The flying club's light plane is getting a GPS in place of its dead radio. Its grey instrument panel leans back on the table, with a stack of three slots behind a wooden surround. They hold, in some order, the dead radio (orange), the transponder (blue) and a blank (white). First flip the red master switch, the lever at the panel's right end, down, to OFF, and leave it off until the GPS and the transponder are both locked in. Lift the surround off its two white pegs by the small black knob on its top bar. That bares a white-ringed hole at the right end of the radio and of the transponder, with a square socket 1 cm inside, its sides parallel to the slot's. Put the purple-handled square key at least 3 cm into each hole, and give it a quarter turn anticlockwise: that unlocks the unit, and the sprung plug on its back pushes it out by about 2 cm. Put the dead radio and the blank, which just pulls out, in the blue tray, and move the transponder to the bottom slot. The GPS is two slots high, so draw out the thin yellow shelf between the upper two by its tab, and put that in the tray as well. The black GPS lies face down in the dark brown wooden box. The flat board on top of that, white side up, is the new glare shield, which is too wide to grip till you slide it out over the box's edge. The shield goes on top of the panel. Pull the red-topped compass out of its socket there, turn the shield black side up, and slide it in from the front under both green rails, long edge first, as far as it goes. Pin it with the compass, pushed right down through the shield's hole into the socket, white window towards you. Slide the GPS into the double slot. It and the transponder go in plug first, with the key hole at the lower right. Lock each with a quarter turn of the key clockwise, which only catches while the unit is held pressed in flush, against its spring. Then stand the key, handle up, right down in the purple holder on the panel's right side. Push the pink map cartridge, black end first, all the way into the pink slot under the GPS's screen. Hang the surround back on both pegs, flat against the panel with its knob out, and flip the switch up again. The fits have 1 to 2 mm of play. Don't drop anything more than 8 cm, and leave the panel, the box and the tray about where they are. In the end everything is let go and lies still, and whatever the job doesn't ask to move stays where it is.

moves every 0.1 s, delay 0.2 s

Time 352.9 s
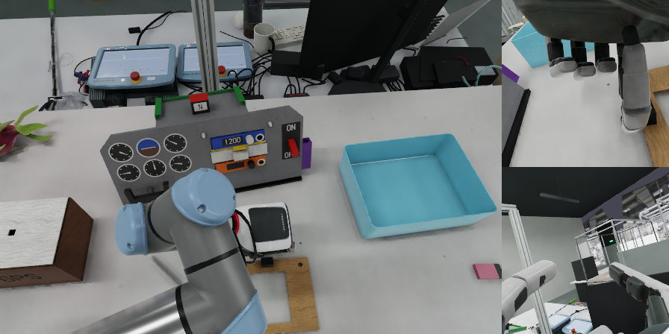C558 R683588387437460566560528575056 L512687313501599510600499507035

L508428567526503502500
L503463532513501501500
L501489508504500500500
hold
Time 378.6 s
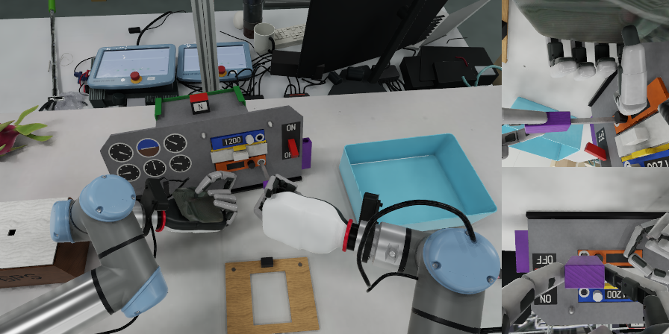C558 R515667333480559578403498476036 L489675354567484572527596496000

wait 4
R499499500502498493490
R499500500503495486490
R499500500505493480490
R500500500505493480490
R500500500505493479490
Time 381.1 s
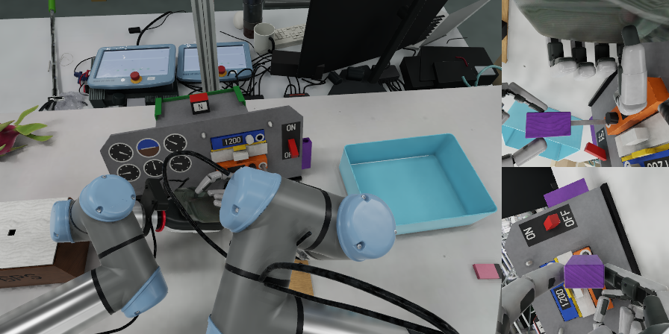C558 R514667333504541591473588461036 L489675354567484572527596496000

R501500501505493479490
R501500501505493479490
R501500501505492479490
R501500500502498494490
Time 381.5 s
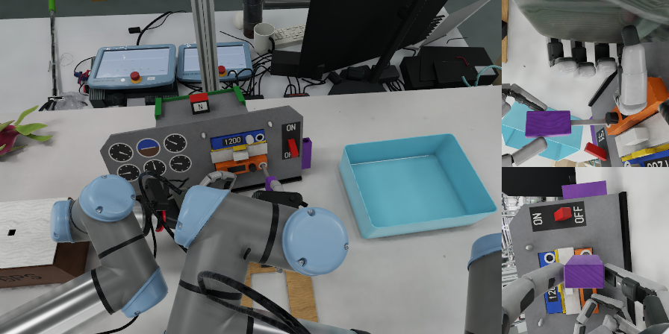C558 R515667333505534594500594466036 L489675354567484572527596496000

R501500500498503509490
R501500500497505513490
R503500501498502505490
R505499495
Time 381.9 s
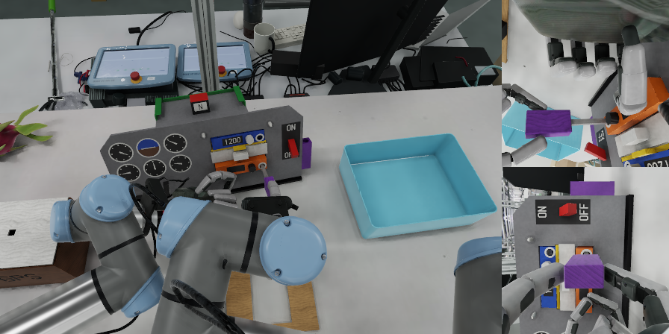C558 R514667333504533594504594467036 L489675354567484572527596496000

R506497489
R506495484
R507496486
R507496486
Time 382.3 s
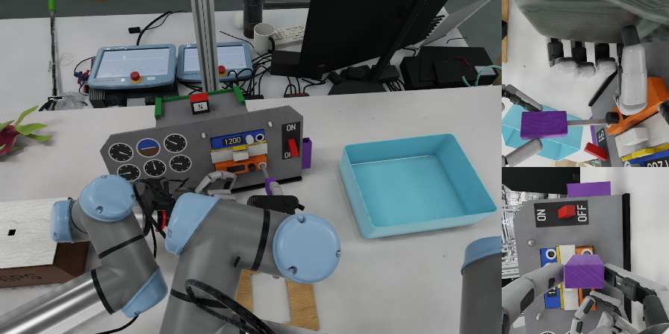C558 R514666331504534594501594466036 L489675354567484572527596496000

R507496486
R507496484
R507497485
R507497485
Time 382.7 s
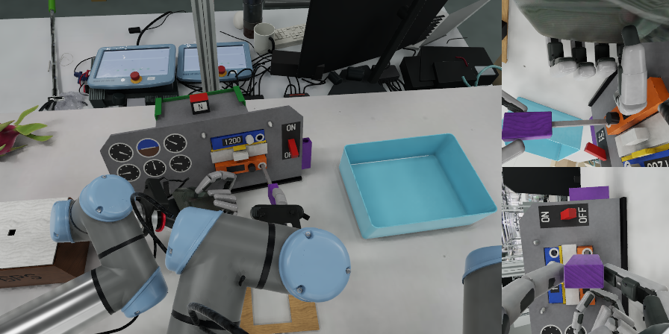C558 R516664327504534594501594466036 L489675354567484572527596496000

R507496485
R507495484
R507496485
R505496492499503505490 L501496495
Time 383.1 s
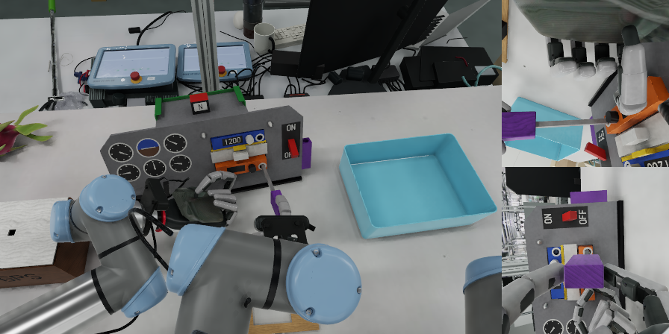C558 R517662321504534594501594466036 L489675354567484572527596496000

R504495498497505511490 L502492491
R502495501497505513490 L503492489
R503495502497505512490 L501492494
R503496501497505511490 L500490499
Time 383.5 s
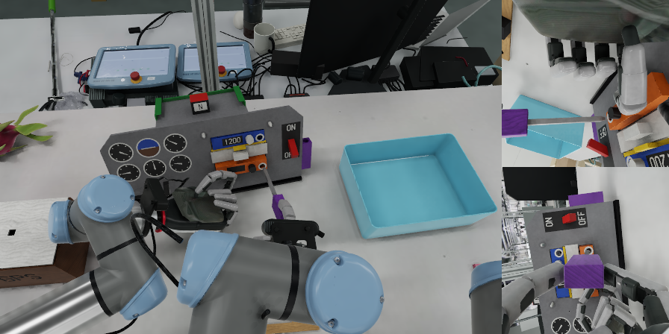C558 R518660318504535593495594465036 L489674353567484572527596497000

R504495502497506512490 L498486503
R503495502497505512490 L499485505
R503495502497505513490 L499483505
R503494502497505513490 L500483505
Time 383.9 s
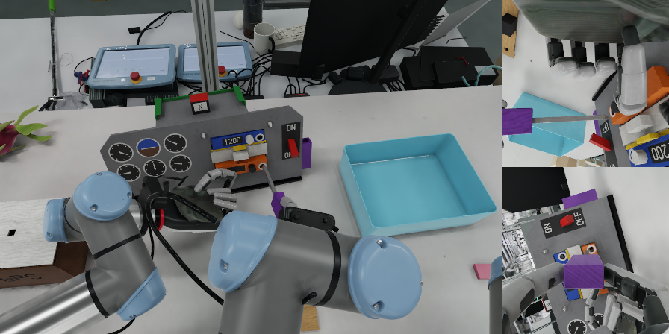C558 R518658318504540591476589462036 L489670352567484572526596496000

R504497501498504508490 L500488503
R503497502498504508490 L500489503
R503497502497504509490 L500488503
R503495503497505513490 L499483505
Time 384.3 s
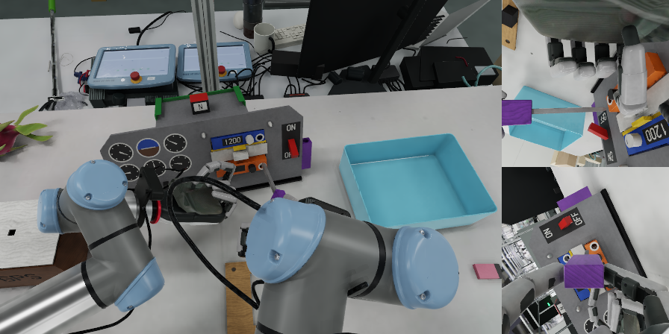C558 R517656319503544590461583461036 L489665354567484572526596496000

R504497502498504508490 L500489503
R504498502498504508490 L500489503
R503497503497504509490 L500489503
R502496503497505511490 L500485505
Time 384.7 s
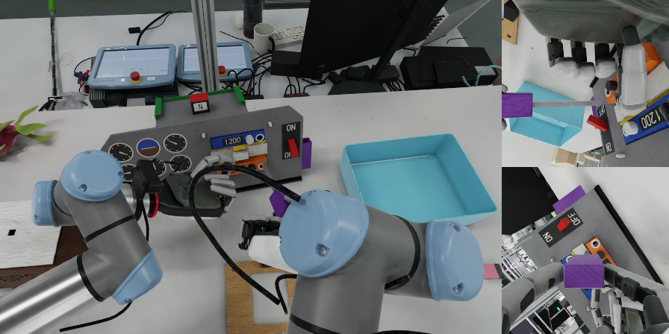C558 R517654319501547588449576460036 L489660355567484572526596497000

R503497503498504508490 L500488503
R503496503497505511490 L500494501
R503494504496506515490 L500498500
R503493505495508519490
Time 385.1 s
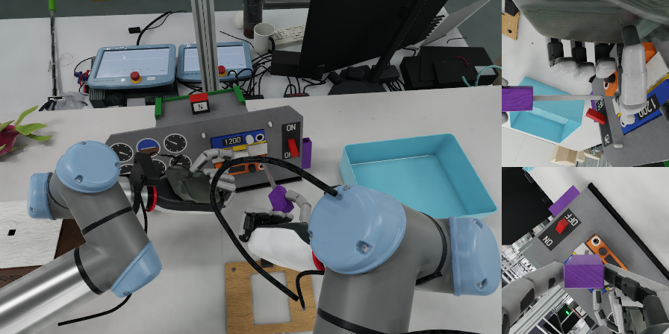C558 R517653320499550587438568460036 L488656357567484572527596496000

R502494504495508519490
R503496504497505513490
R503496503497504511490
R503496504497505511490
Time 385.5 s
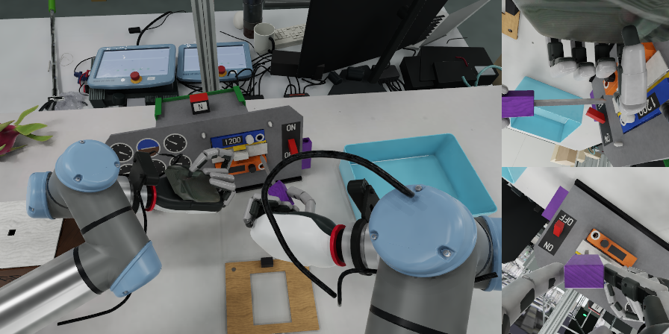C558 R517650321495554584422550463036 L488656357567484572527596497000

R503495503497506512490
R503496503497505511490
R503497503498504510490
R502498502497504511490
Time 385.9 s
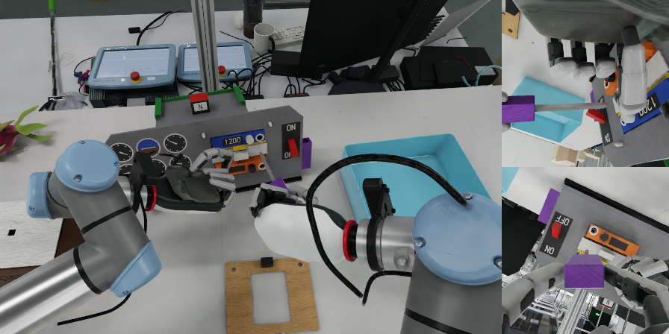C558 R517648322491556582413537466036 L488656357567484572527596496000

R503498503498504509490
R502498501497504508490
R502499501498503507490
R502499501498503507490
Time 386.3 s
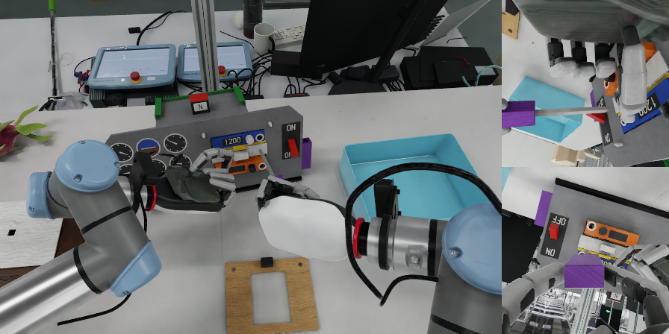C558 R517646323488557581408524469036 L488656357567484572527596496000

R502500501498503506490
R502499501498503505490
R502499501498503505490
R502500501499501504490
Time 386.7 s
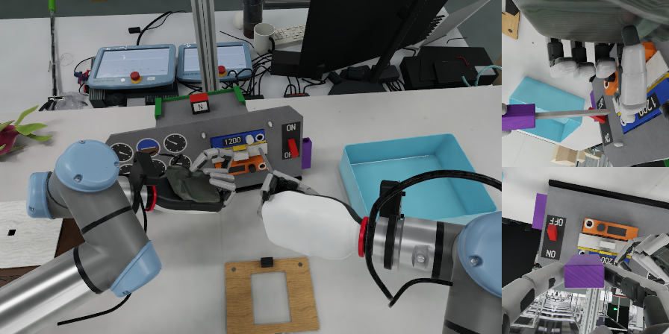C558 R517645324486558580406516471036 L488656357567484572527596496000

R502501501499502504490
R502501501499502504490
R503500502499503505490
R502499501498502505490
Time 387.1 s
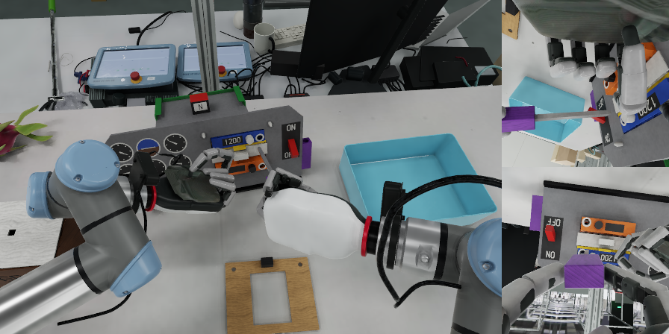C558 R516644324483558579404510473036 L488656357567484572527596496000

R502499500498502505490
R502500501498502505490
R503499502499503505490
R502501501499502503490
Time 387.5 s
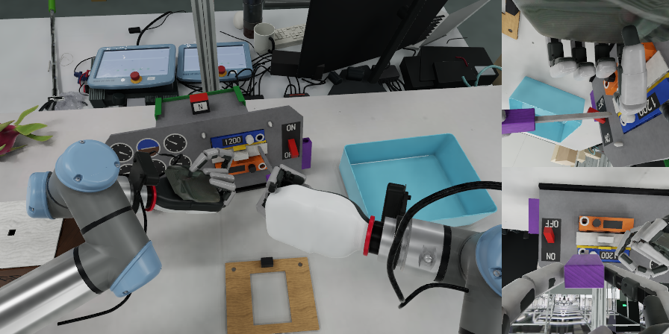C558 R516643324482559579403502476036 L488656357567484572527596496000

R502502500
R502502500
R502502500
R502502500
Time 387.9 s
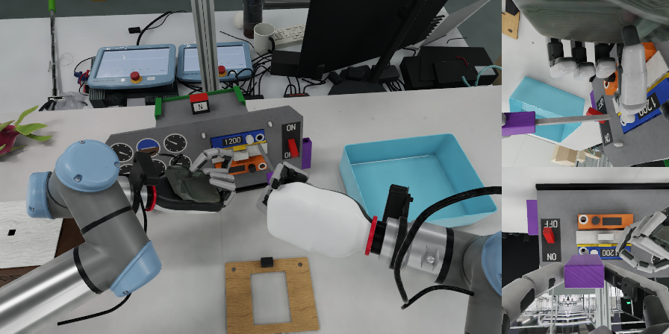C558 R516643325481559578403498478036 L488656357567484572527596496000

R502502500
R502502500
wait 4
R498502505502502501490 L500501502
R497503510503504501490 L499502504
R497504512503504500490 L499503508
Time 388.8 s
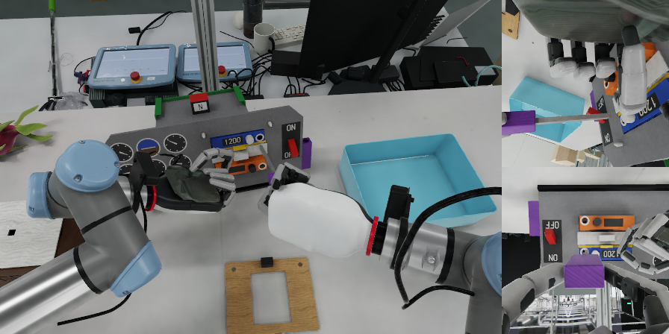C558 R517643325481559578402498478036 L488656357567484572527596496000

R497503511 L498503511
R497503509 L499502508
R497502510 L499501503
R497501510
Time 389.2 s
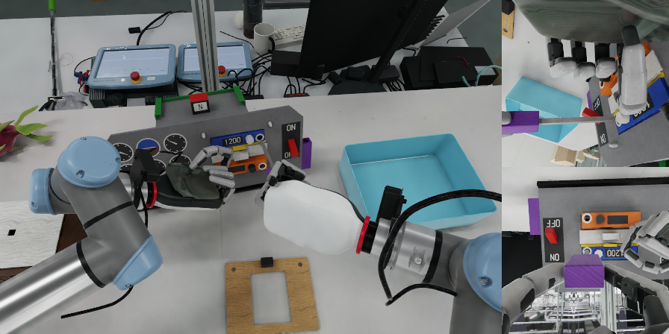C558 R516645328484557581402499482036 L488657360567484572527596496000

R497502510
R497502510
R497501509
R498501509
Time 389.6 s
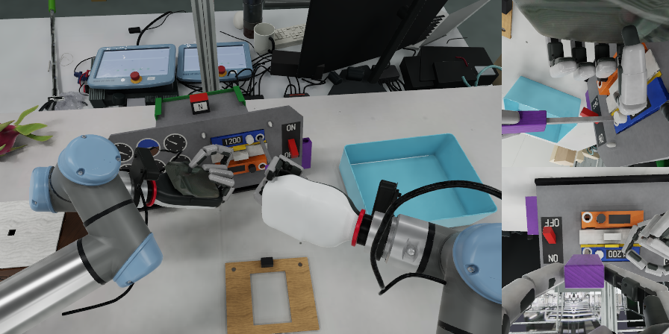C558 R515646331484557581402499482036 L488657360567484572527596496000

R498500506
R498500506
R498500506
R498501507
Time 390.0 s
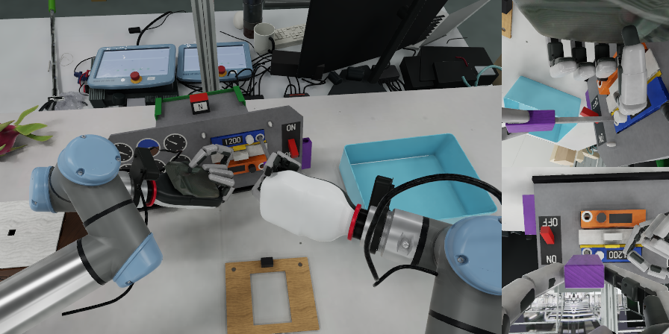C558 R515647334484557581402499482036 L488657360567484572527596497000

R498501506
R499499504
R499499504
R499499503
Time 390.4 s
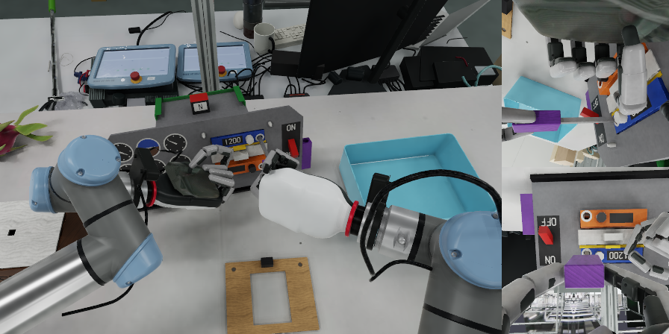C558 R514648336484557581402499482036 L488657360567484572527596496000

R498500504
R498499504
R498499504
R499499504
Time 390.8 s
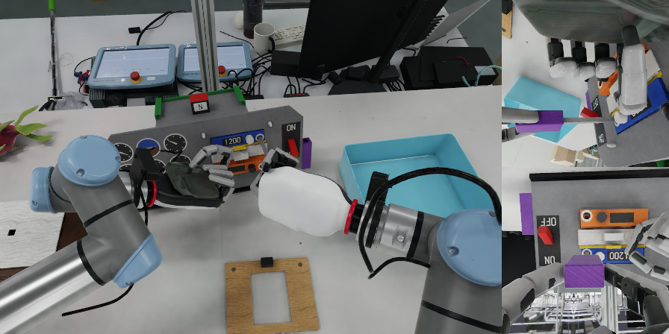C558 R514648336484557581402499482036 L488657360567484572527596496000

R499499504
R499499504
R498499503
R498500503
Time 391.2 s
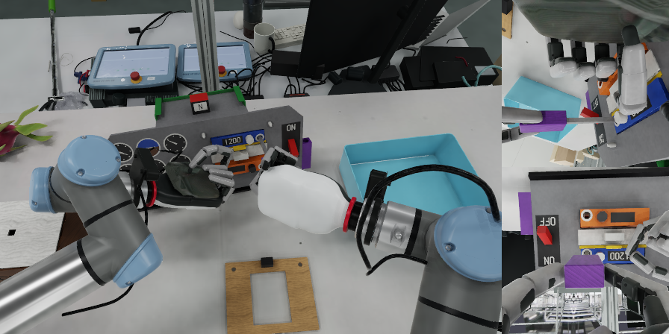C558 R514649338484557581402499482036 L488657360567484572527596496000

R498499504
R499499504
R499499504
R499499503
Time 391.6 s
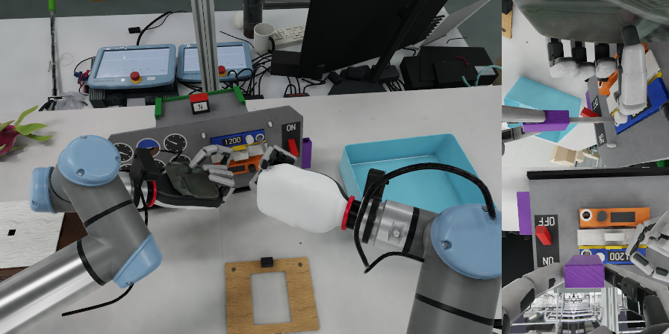C558 R513649339484557581402499482036 L488657360567484572527596496000

R499499503
R499498502
R499499502
R499498501
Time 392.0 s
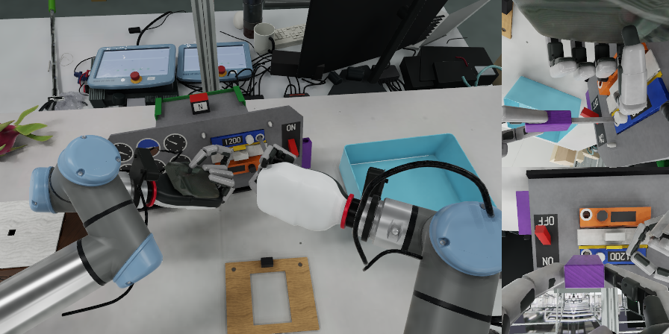C558 R513649339484557581402499482036 L488657360567484572527596496000

R499498501
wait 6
R500500500502497493490
R500500500503495486490
R500500500504493480490
R500501500504493479490
R500501500504493479490
